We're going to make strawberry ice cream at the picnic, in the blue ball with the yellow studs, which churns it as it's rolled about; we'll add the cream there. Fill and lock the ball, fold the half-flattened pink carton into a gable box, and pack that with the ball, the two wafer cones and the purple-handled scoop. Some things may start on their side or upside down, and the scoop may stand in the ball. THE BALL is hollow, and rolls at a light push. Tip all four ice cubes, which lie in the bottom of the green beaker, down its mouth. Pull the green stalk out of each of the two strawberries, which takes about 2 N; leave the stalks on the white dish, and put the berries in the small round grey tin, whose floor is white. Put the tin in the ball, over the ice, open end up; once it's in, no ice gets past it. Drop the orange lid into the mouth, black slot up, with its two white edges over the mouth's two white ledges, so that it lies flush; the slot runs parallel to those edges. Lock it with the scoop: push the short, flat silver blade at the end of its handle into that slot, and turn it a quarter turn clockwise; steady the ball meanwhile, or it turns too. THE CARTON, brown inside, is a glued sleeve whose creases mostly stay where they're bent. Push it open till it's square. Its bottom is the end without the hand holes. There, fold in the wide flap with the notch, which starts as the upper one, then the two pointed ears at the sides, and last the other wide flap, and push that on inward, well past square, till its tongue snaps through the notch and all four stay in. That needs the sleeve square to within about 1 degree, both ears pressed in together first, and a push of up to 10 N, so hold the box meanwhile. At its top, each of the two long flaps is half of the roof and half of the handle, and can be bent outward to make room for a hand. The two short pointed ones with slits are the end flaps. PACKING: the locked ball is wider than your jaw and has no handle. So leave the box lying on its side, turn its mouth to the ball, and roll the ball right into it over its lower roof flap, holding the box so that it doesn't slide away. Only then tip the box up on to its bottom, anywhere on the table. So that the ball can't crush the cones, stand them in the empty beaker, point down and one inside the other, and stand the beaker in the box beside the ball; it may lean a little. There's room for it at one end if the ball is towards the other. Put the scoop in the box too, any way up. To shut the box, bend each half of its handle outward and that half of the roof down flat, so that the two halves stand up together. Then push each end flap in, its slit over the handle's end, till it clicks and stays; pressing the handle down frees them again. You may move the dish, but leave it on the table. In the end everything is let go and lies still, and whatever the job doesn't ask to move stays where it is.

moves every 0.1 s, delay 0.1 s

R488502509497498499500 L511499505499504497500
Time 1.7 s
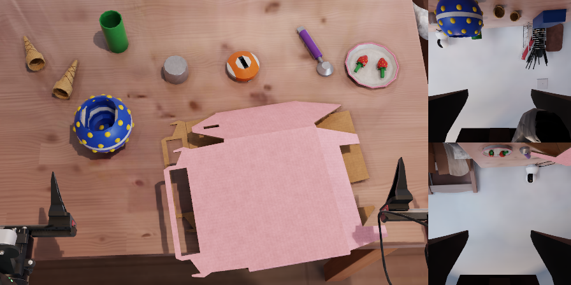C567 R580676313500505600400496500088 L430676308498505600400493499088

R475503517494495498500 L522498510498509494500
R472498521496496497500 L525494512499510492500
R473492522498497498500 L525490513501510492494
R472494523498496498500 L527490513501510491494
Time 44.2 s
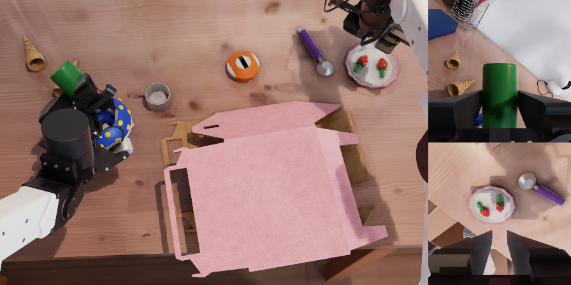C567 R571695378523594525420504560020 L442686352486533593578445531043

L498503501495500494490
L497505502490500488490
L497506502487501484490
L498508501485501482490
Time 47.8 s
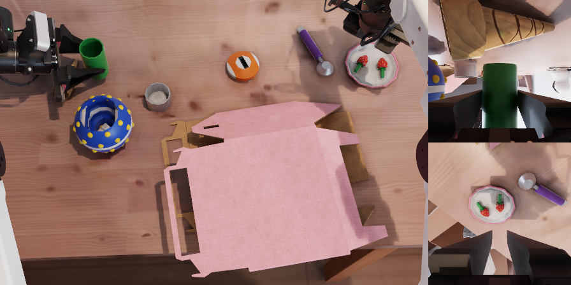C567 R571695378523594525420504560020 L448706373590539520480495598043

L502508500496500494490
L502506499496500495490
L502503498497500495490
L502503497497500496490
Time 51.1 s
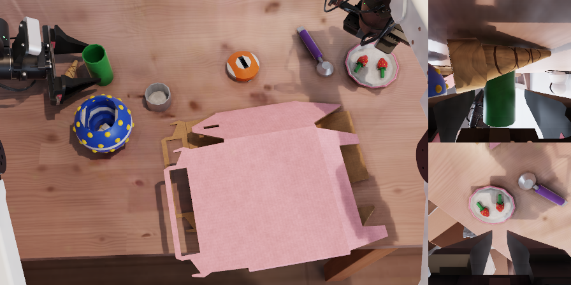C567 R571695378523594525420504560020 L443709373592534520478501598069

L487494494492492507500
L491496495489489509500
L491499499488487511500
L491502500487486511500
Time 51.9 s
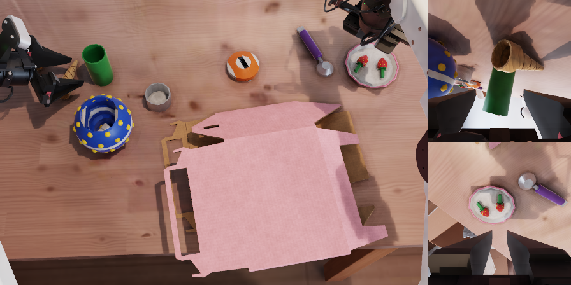C567 R571695378523594525420504560020 L435708368576557530450522584066

L491501499488485511500
L492500499488485511500
L491500499487485511495
L491500499487484511495
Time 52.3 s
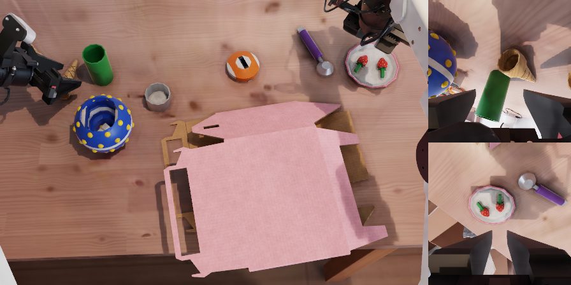C567 R571695378523594525420504560020 L433708367563570532434528570065

L490500497487484511495
L491499497488485511500
L490499497488485511500
L491499497488485511500
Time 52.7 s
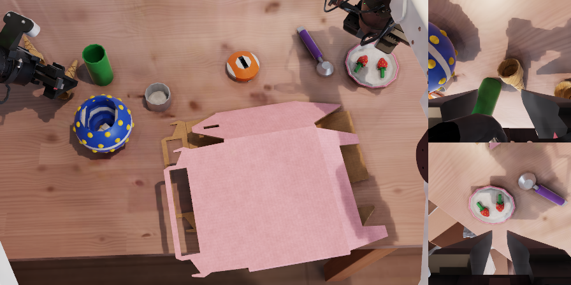C567 R571695378523594525420504560020 L430709366549582528420530552060

L490499497487484511500
L490499497487484511500
L490501496487484511495
L490503494487485511495
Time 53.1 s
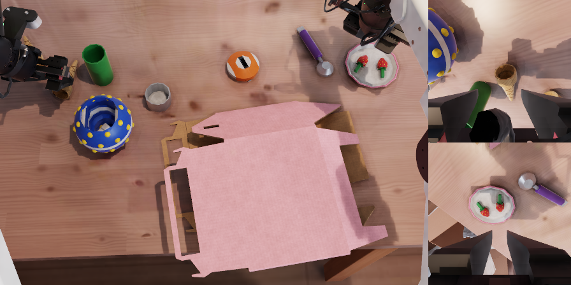C567 R571695378523594525420504560020 L427709365534591522409526531059

L493501496492490508500
L495500498496495504500
L497500501
L497500502
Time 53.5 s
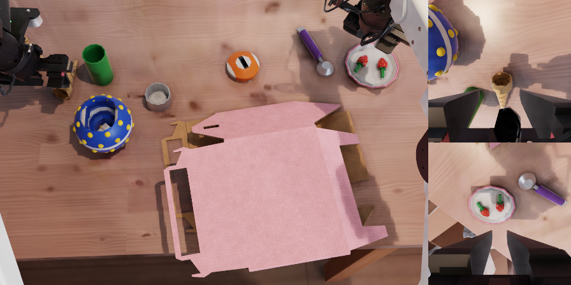C567 R571695378523594525420504560020 L426709363526595515405523520056

L497499502
L497499502
L497499502
L497499502
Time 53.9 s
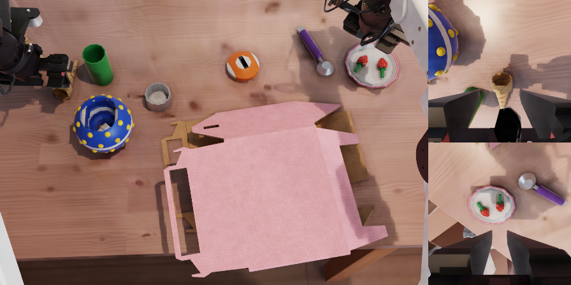C567 R571695378523594525420504560020 L426709363526595515405523519056

L497500502
L497500502
L497500502
L497499502
L497499502
L498500502
L498499502
L498499502
L498500501
L498500501
L498499502
L498498503
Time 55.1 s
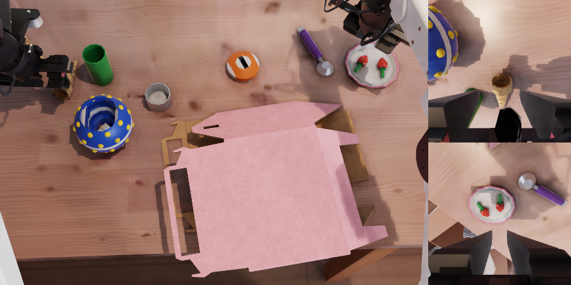C567 R571695378523594525420504560020 L426710363526595514405523519056

L498498503
L498499502
L498499502
L498499502
L498499502
L500509503
L503519505
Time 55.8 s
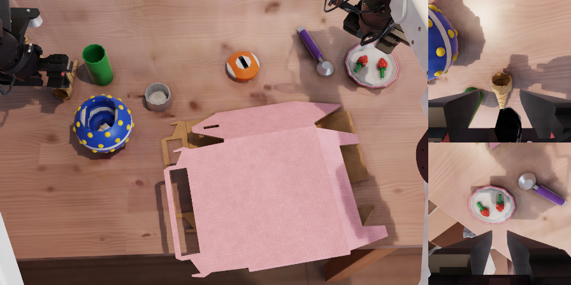C567 R571695378523594525420504560020 L426710363526595515405523519056

L504523506502500502500
L504519506502500502500
L501512506502499502500
L500508505
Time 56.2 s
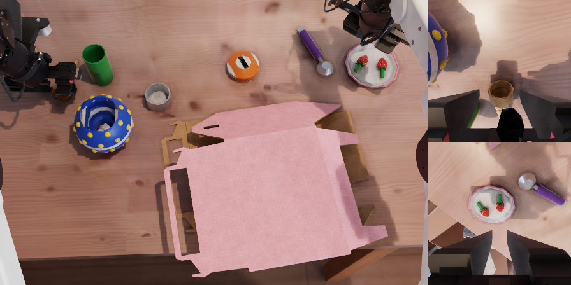C567 R571695378523594525420504560020 L428717364526595515405523519056

L500504504501500502495
L500501503501500502495
L499500502501500502494
L499500502501500502494
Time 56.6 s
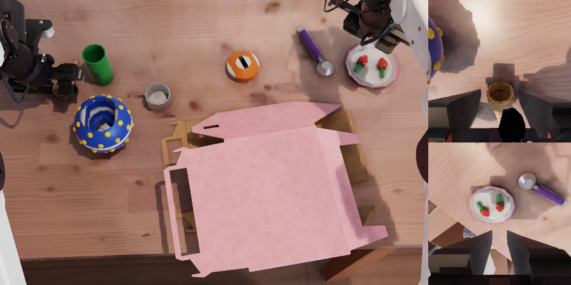C567 R571695378523594525420504560020 L428719364525596515404522519052

L499499502501500501494
L499499502501500501494
L499499502501500501494
L499499503501500501494
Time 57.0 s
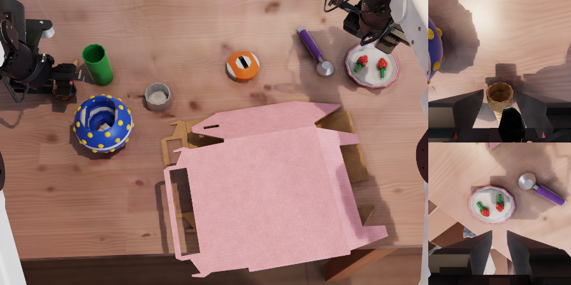C567 R571695378523594525420504560020 L428719364525596515404522519043

L499499503501500501494
L499499502501500501494
L499500501501500501494
L499500501501500501494
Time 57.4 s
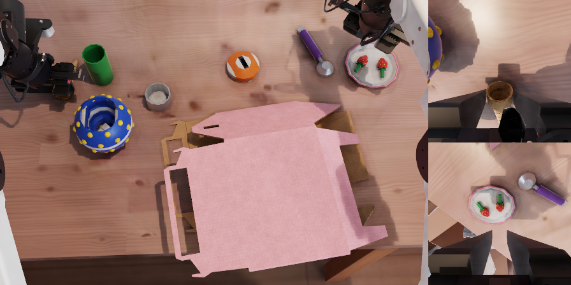C567 R571695378523594525420504560020 L428719364525596515404522519035

L499499502501500501494
L499499501501500501495
L499499501501500501495
L499493501501500501507
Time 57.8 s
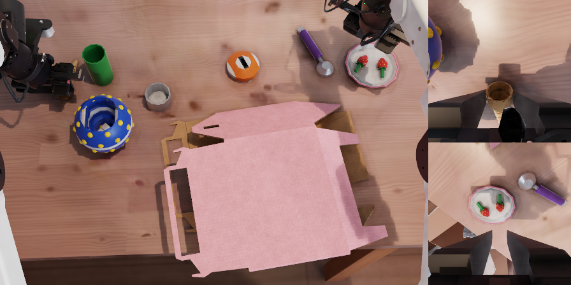C567 R571695378523594525420504560020 L428719364525596515404522519034

L499487501
L499482502
L499479502
L499485501
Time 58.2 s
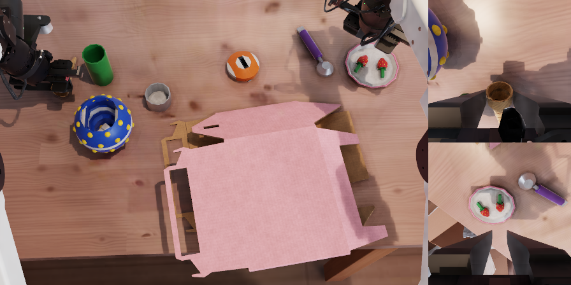C567 R571695378523594525420504560020 L428716365525596515404522519034

L499492501
L499496501
L499496502
L499497502
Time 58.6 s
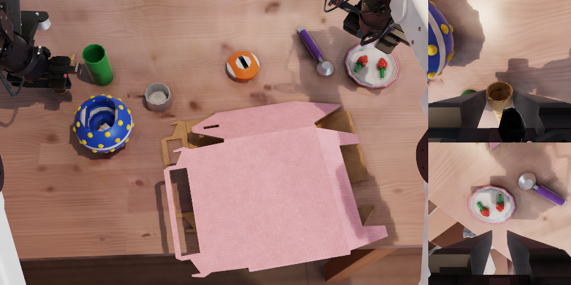C567 R571695378523594525420504560020 L428713364525596515404522519034

L499497502
L499497502
L499497502
L499497502
L499497502
L499497501
L500498501
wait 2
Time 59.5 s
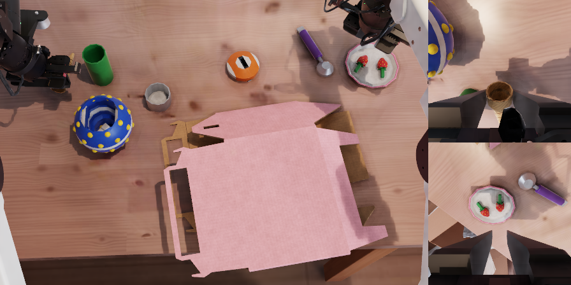C567 R571695378523594525420504560020 L428713365524596515404521519034

hold
L504480502501498495500
L507461504501495490500
L511449504501494485500
L511449502500493484500
L512451500498494484500
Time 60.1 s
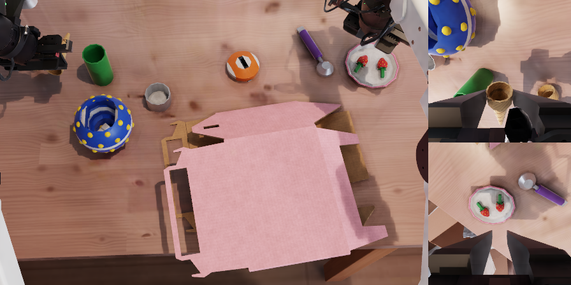C567 R571695378523594525420504560020 L430698368534592521406531515034

L512452500498494484500
L513464499497494483500
L512475499497494483500
L513488502497494482500
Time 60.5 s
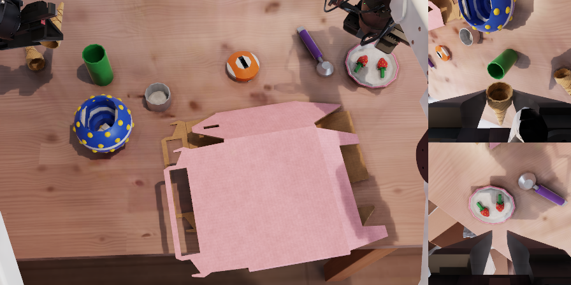C567 R571695378523594525420504560020 L433680369549584525413548509034

L513496504498494481500
L509500503484478481500
L503498503471463482500
L501497501463454482500
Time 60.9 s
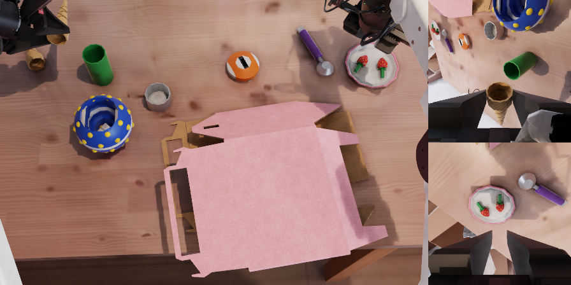C567 R571695378523594525420504560020 L437678370561575527426566487034

L500502500459452482500
L500501501458451482500
L500500501458451482500
L500503499457450482500
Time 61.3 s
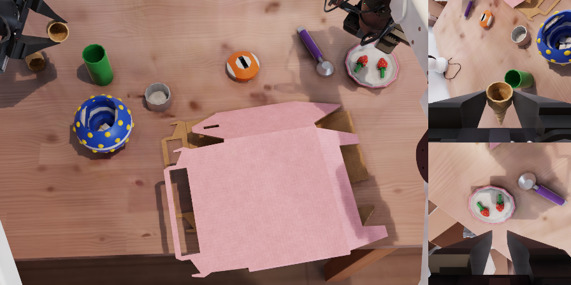C567 R571695378523594525420504560020 L437677371561574528460559430034

L499504499457450482500
L504501502471467481500
L508498506486483480500
L511498507494493480500
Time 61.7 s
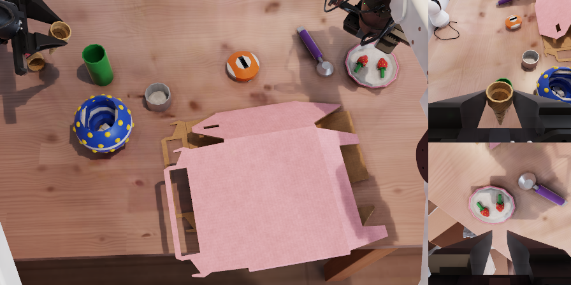C567 R571695378523594525420504560020 L438678372565571527520519404034

L512499507496495480500
L512502505496497481500
L510501505497497483500
L508499505498498486500
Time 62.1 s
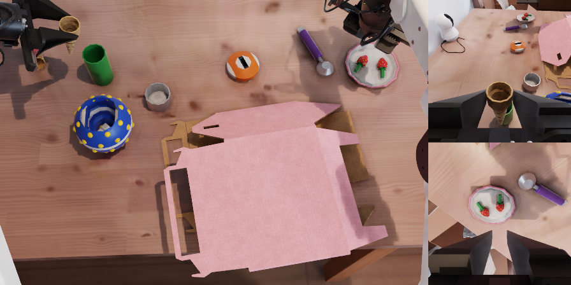C567 R571695378523594525420504560020 L442678374578556529529509405034

L507500505498498487500
L507499504498499487500
L507501504497499487500
L505501503498499490500
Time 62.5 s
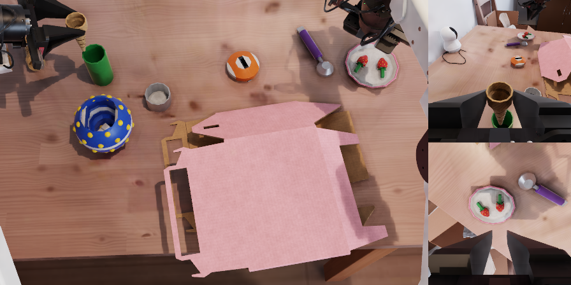C567 R571695378523594525420504560020 L445677376585543530532504405034

L503502501498499494500
L501501500499500497500
hold
hold
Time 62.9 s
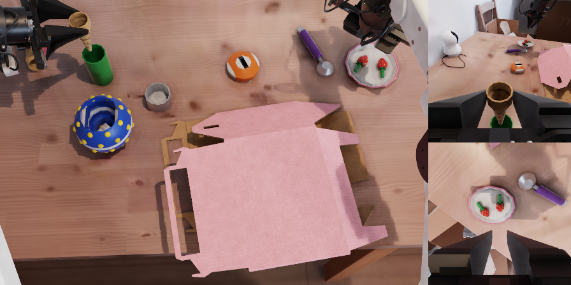C567 R571695378523594525420504560020 L445678377587538531533501406034

hold
hold
hold
hold
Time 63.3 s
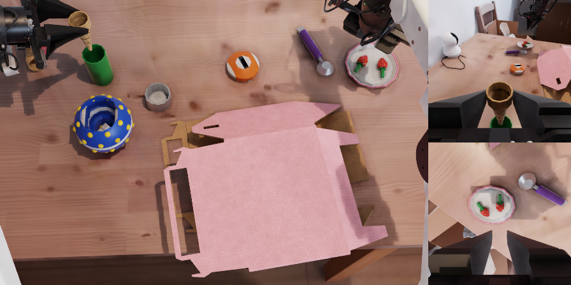C567 R571695378523594525420504560020 L446677376588538530533500406034

hold
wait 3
L501510501
L501520501
L501527501
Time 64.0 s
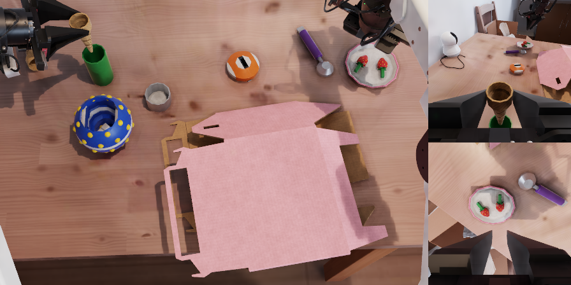C567 R571695378523594525420504560020 L446679376588537530533500405034

L501526501
L501517502
L501514502
L501513501
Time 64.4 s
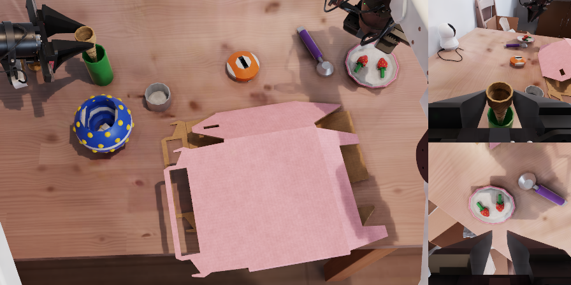C567 R571695378523594525420504560020 L446687376588537530533499405034

L502513500
L502509500
L501507501
L501507501
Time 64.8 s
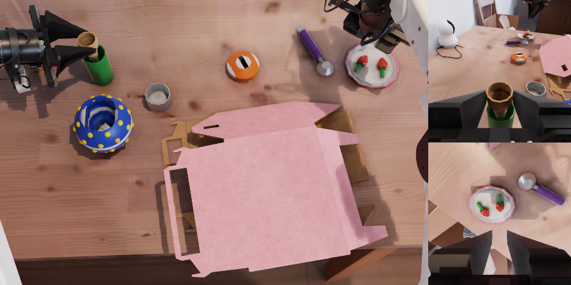C567 R571695378523594525420504560020 L446692376588537530533500405034

L501509500
L501509500
L501509500
L501506501
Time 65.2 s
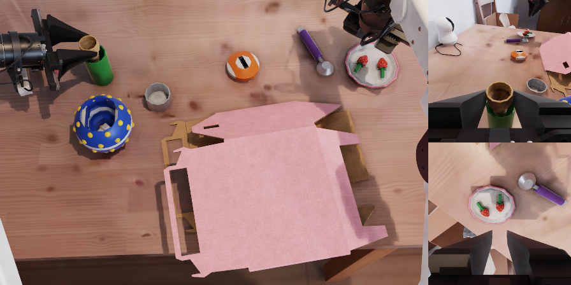C567 R571695378523594525420504560020 L446695376588537530533500405034

L501503501499499500516
L501501501499499500516
L501500500500500501511
hold
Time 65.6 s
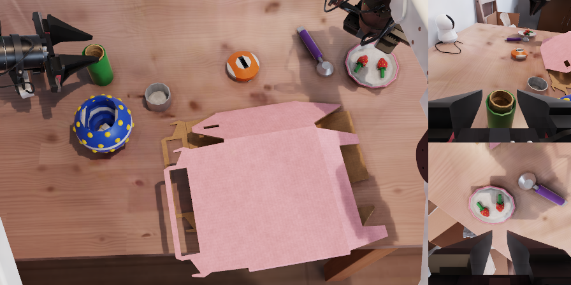C567 R571695378523594525420504560020 L446696376588537531533499406049

hold
hold
hold
hold
hold
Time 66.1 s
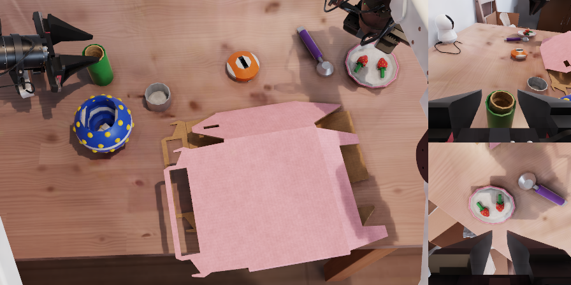C567 R571695378523594525420504560020 L446696376588537530533499406049

hold
hold
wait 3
L489492497500500500507
L478483493500500500507
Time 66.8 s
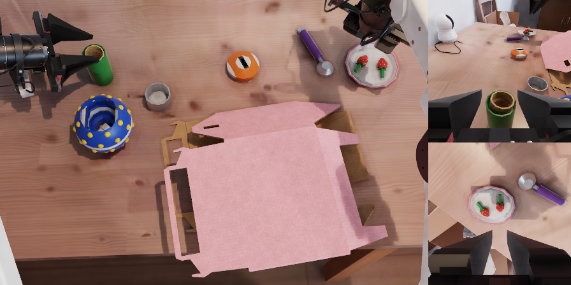C567 R571695378523594525420504560020 L446695376587538530533500406051

L473484492501500502508
L476490492502502505500
L486499496506505510500
L490507497507506514500
